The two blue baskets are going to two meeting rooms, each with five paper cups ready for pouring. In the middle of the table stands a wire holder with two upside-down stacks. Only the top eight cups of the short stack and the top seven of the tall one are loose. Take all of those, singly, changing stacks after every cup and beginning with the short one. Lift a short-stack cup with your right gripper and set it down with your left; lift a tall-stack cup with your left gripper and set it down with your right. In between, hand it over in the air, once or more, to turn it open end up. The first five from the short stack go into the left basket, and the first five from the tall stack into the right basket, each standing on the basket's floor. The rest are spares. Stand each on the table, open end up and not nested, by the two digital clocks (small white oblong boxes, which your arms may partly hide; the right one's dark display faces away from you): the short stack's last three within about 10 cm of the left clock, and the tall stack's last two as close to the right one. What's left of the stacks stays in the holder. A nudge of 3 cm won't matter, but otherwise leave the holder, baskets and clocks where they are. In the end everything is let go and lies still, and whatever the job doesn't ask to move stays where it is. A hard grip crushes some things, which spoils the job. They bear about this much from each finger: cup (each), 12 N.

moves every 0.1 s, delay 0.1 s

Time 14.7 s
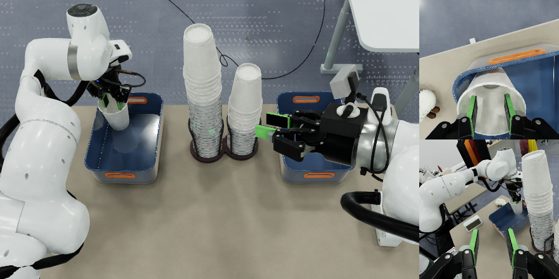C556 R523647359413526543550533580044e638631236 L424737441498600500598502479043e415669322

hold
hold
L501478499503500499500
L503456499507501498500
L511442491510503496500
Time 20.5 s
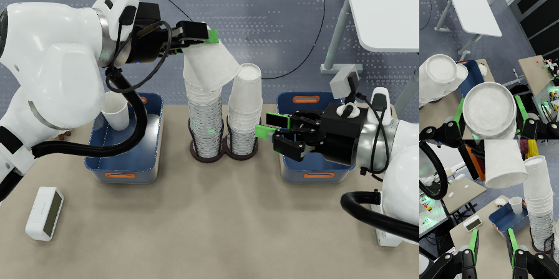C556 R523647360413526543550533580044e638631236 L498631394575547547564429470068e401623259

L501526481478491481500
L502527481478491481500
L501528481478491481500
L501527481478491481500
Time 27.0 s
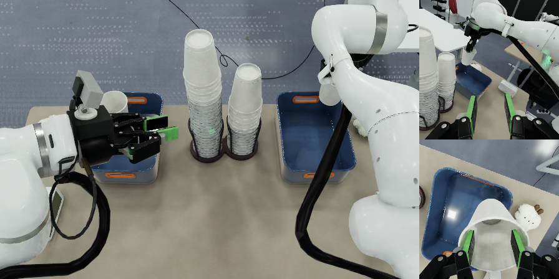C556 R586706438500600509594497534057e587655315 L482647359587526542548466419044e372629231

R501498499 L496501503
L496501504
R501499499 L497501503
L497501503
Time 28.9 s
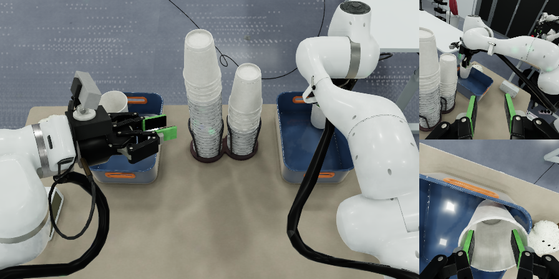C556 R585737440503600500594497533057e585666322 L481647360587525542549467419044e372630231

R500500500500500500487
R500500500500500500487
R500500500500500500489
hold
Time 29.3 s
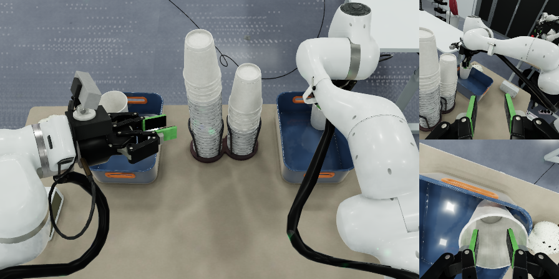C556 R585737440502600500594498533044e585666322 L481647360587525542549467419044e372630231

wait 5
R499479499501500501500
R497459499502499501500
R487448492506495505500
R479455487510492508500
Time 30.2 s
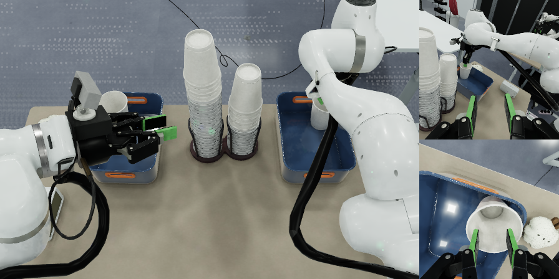C556 R583726440500600504594499535044e586661319 L481647360587525542549467419044e372630231

R466465481515490512540
R460465476518487514540
R458464475519486516540
R461465475518486516533
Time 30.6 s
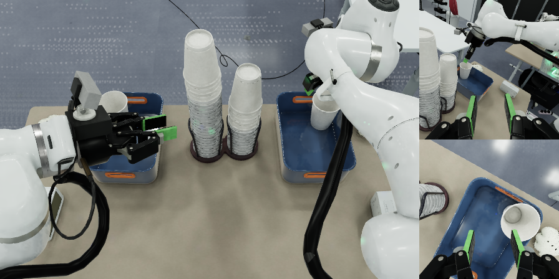C556 R568708433480595524586505551061e586641300 L481647360587525542549467419044e372630231

R460465478518486515524
R458464479519487515514
R456464479519487515500
R457464480518486516500
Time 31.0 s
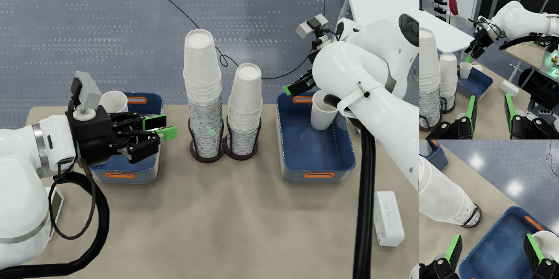C556 R551692424453578541572507569089e594629282 L481647360587525542549467419044e372630231

R458465482517486515500
R460467485517488514500
R471477489513492510500
R480485493508494507500
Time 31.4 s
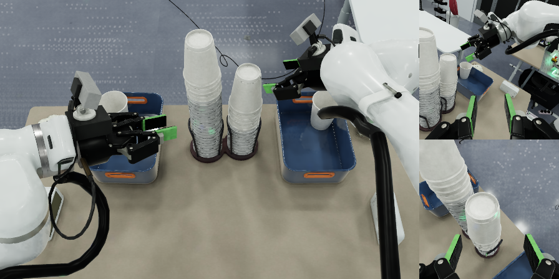C556 R534677416431556546557502582089e597625273 L481647360587525542549467419044e372630231

R493494498503497503500
R497496500
hold
hold
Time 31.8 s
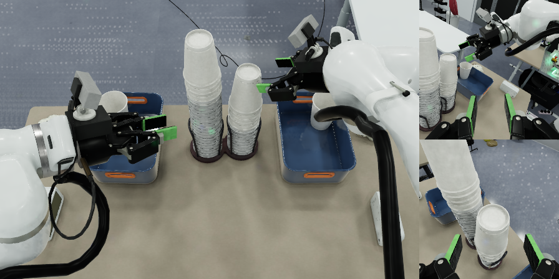C556 R530675415427550546553501585089e597625272 L481647360587525542549467419044e372630231

hold
R489507508
R478515515
R471521521
R473519521
R483510513501500500478
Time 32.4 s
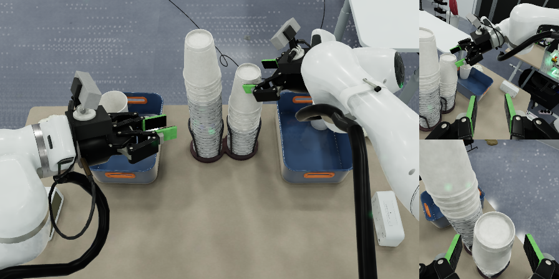C556 R521681420427551546553501585089e592627278 L481647360587525542549467419044e372630231

R491506507501500500478
R497506502500500500481
R499508501500500500492
R500513501
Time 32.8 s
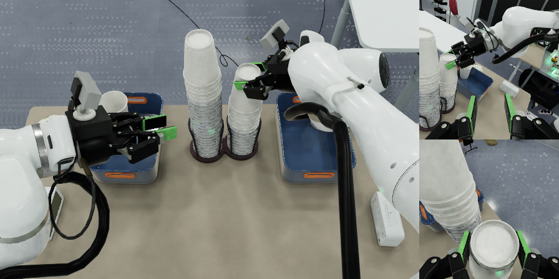C556 R518685423427551546553500585068e589629282 L481647360587525542549467419044e372630231

R500514501
R499509501
R500507500
R500495500
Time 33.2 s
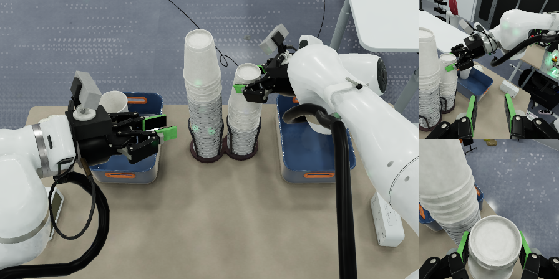C556 R518687423427550546553500585068e589630282 L481647360587525542549467419044e372630231

R500483500
R500459500
R500444499
R502442498
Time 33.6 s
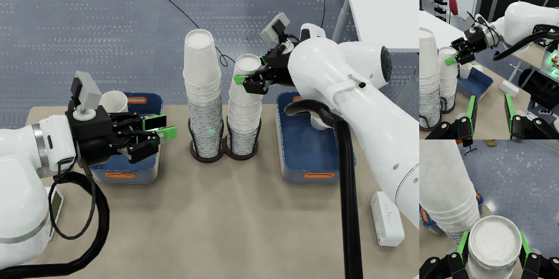C556 R517676423427550547554500584068e590629281 L481647360587525542549467419044e372630231

R501448498
R503462488
R506472477
R509490460489505508500
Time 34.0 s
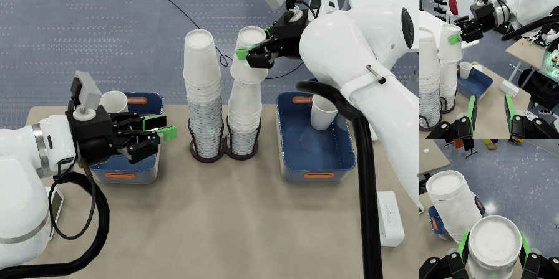C556 R518656420427550546553500585068e593627276 L481647360587525542549467419044e372630231

R509499451479510515500
R503506457475511517500
R496503469475511517500
R489503479476511517500
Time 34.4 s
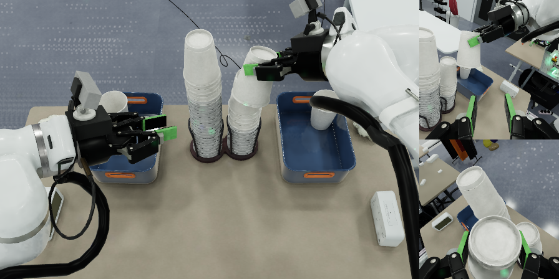C556 R521654403423548542561536571068e602623263 L481647360587525542549467419044e372630231

R489504481476511517500
R489502480476512517500
R489501480476512517500
R489502481476511517500
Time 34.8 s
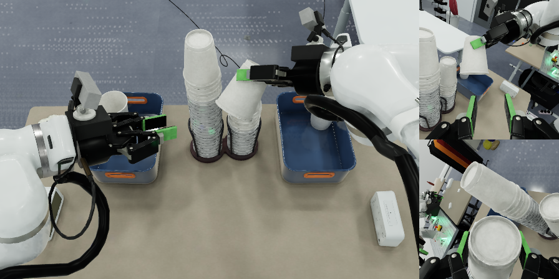C556 R516656395418543539556572540068e604623259 L481647360587525542549467419044e372630231

R489502481476511517500
R490502482476512518500
R488501480476512517500
R489502480476511517500
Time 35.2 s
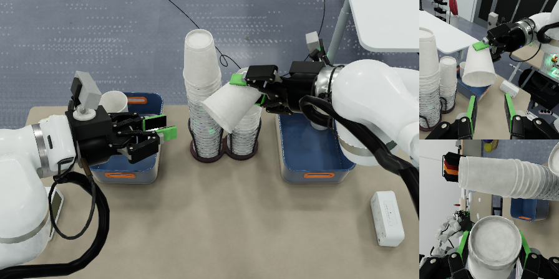C556 R512656387415535538538592500068e606622255 L481647360587525542549467419044e372630231

R489502481476511517500
R490502482476511517500
R489502482477511516500
R492500487484508512500
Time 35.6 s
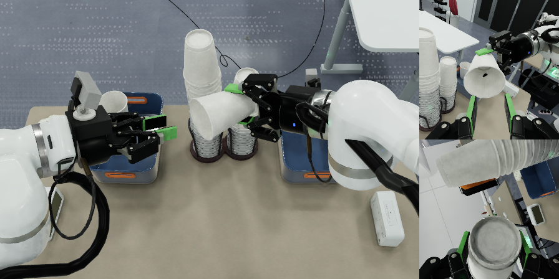C556 R507657379413529541512591461068e609623250 L481647360587525542549467419044e372630231

R495501491490506508500
R499501496495503504500
hold
hold
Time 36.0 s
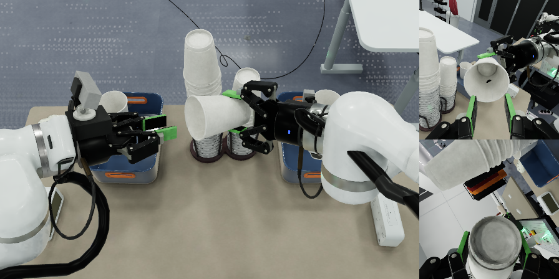C556 R505658376414526543500586448068e610623248 L481647360587525542549467419044e372629231

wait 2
L514505510499500502500
L527510520497500504500
L535512523498500504500
L530508518
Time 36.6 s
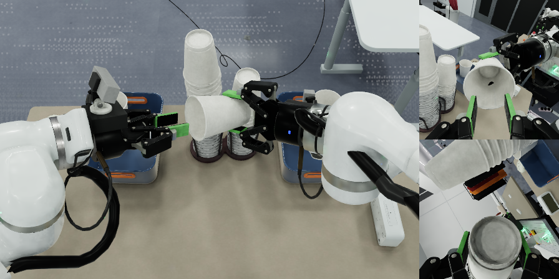C556 R505658376414526543500586448068e610623248 L488651364586530541550467420044e377627236

L515503506501500499513
L505501502500500499513
L503500502500500499511
L507501503
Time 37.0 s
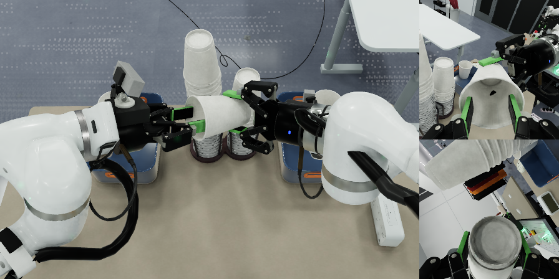C556 R505658376414526543500586448068e610623248 L494652368586530541550467420055e383624242

L511504505
L512504507
L507502504
R497498498 L503501501
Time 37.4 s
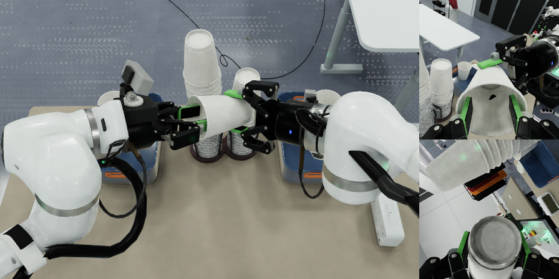C556 R506658377414526544499586448068e610623248 L498654370586529541550467420057e385624245

R496498497
R497499498
R498500499
hold
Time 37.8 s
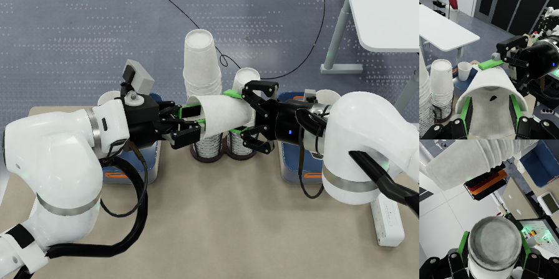C556 R506657376414526544499586449068e610623248 L498653370586529541550467420057e385624246

hold
hold
hold
R500499499500500500521 L500500499
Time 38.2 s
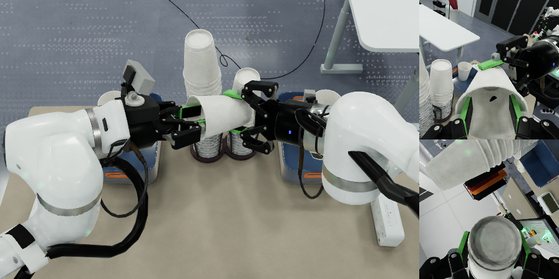C556 R506658376414526544499586449068e610623248 L498654370586529541550467420057e385624246

R502499499500500500521 L498499499
R513496494500500500519 L482496494499500501500
R528495493500501499509 L464492490499499502500
R531495489 L453501498494498508500
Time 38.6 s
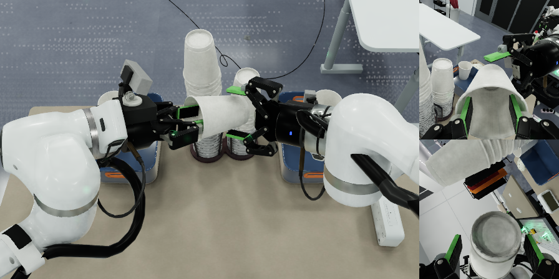C556 R505656375413525543500586449090e611623247 L497653369586530542550467420056e385624245

R527496490 L454515511490496513500
R520499495501500499500 L458530532486493519500
R517499497502500498500 L460532540485492520500
R513499496510498494500 L463535545484491522500
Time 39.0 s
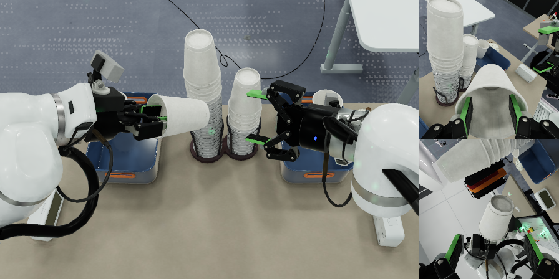C556 R515654370413525543500586449089e618625239 L478659373577548541560466427056e384625239

R510499496517496491500 L466535546485491521500
R509498496522494488460 L470535547487490520500
R509499496526493486460 L471535549487490519500
R508498496527493486460 L475534551488489518500
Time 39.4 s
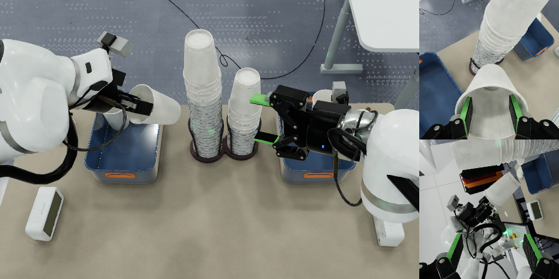C556 R518652367413526543514595471087e620626236 L464675392553576536578473444056e397623254

R508498495527493486468 L478533553488489517500
R508499496527493486479 L480534554489489516500
R508498496527493486489 L480533555489488516500
R508499496527493486500 L482530555490488514500
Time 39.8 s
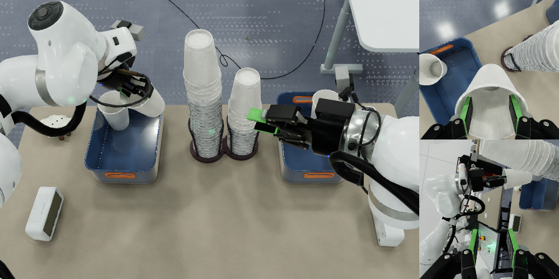C556 R519650364413526543536591519045e622627233 L453694416524593526592486463056e410631283

R507498496526493486500 L485528553491488513500
R507498496526493486500 L488519540493491509500
R508499496527493486500 L491511528495494507500
R508499496526493486500 L494499511498497503500
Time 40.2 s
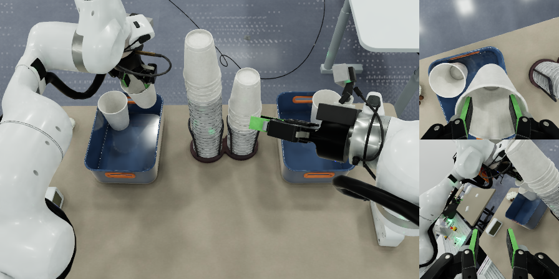C556 R520648361413526542548566557044e625628231 L449706435506598517597498477056e418648307

R508499496525493487500 L494496503
R507499499518495491500 L496496499
R506501500512497494500 L496497499
R505502502506500496500 L497499500
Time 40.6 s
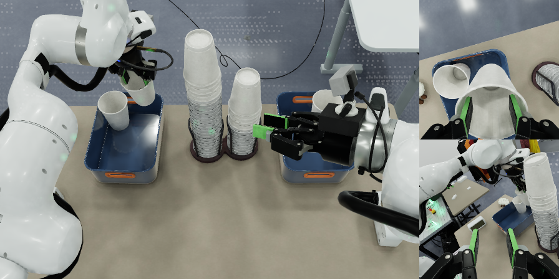C556 R522647359413526542549537579044e627629229 L448706437504599516598499478056e419653311

R504501503 L497499500
R504502503 L497498500
R504502503 L498498500
R505502503
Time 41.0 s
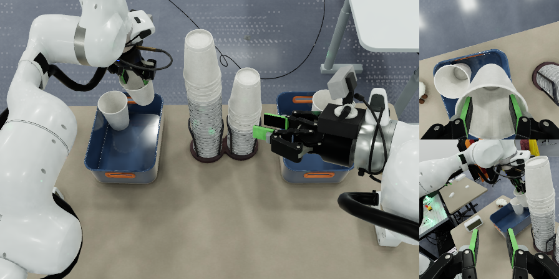C556 R522647359413526542549533580044e628630229 L447706437504599516598499479056e419652310

R505502503
R503502502
hold
hold
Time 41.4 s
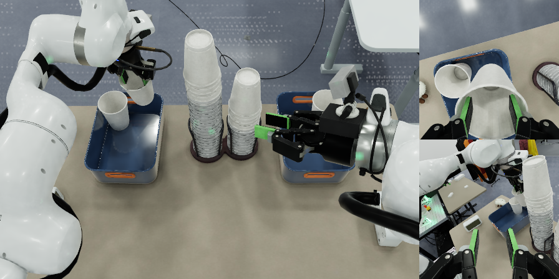C556 R523647359414526543550533580044e628630229 L447706437504599516598499479056e419653311

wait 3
L500516502498500501500
L501531503496500502500
L502549506495500503500
L502554507495500502500
L501550506496500501500
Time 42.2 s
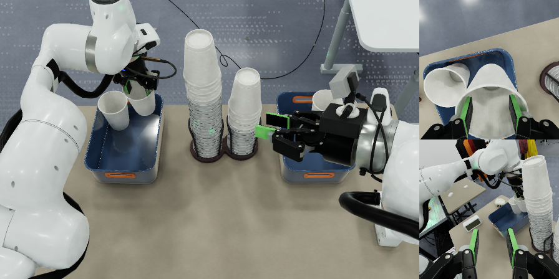C556 R523647360414526543550533580044e628630229 L447720437501600509598501479056e420659315

L501544505496500501500
L502529503
L503519502
L501508501
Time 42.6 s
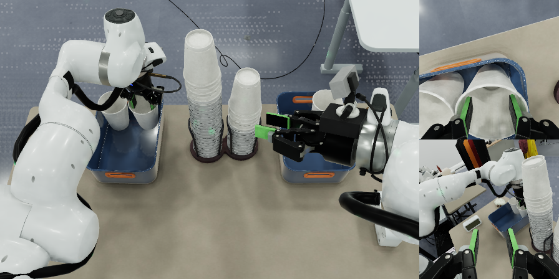C556 R523647360414526543550533580044e628630229 L447737439499600504598502479056e421667320

L500504500499500500500
L501501500499500500487e500504502
L501501501500500499487
L501501501500500499489
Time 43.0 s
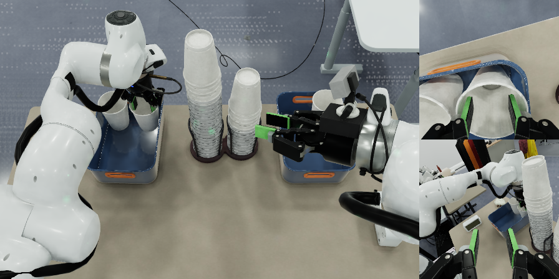C556 R523647360414526543550533580044e628630229 L447739439499600504598502479050e421668320

hold
hold
L500500500
hold
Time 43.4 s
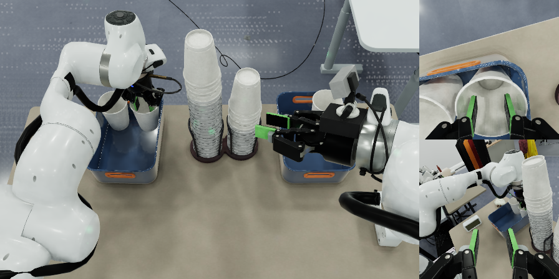C556 R523647360414526543550533580044e628630229 L448739439499600504598501479043e421668320

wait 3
L501477499503500499500
L502455498506501498500
L505440489510504496500
L507446482512506495500
L511452475514508493540
